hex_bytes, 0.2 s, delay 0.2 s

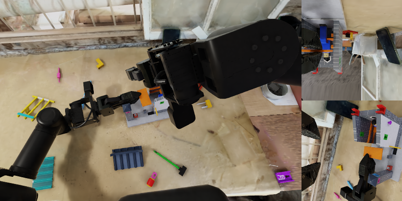R -24 421 296, -29 76 58, -89 1 -45, 50. L -48 623 297, 94 0 33, 0 -100 -1, 5. Camera 718, 0 91 40, 100 0 0

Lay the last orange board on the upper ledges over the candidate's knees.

8008008008008008007857FD800837800800800FFF
